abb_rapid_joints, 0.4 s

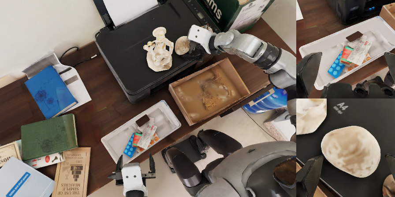R joints -92 -39 58 31 55 54 17, 446 -57 190, 61 35 -71, 70 -66 27, 81. L joints 29 44 73 -43 -42 66 -59, 168 274 181, 76 -32 -57, -37 -93 3, 81. Camera 165 225 763, 26 -11 -96, -42 -91 -1
T_ROB_R: MoveAbsJ [-91.6,-38.6,58.1,31.1,55.5,54.4,16.7], vmax, fine, tool0;
T_ROB_R: g_MoveTo 80.8;
T_ROB_L: MoveAbsJ [28.9,44.2,73.1,-43.4,-42.4,66.5,-59.3], vmax, fine, tool0;
T_ROB_L: g_MoveTo 81.4;

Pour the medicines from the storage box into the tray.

T_ROB_R: MoveAbsJ [-91.1,-44.7,55.1,21.0,59.6,60.2,13.4], vmax, fine, tool0;
T_ROB_R: g_MoveTo 81.4;
T_ROB_L: MoveAbsJ [28.9,44.2,73.1,-43.4,-42.5,66.4,-59.2], vmax, fine, tool0;
T_ROB_L: g_MoveTo 24.3;
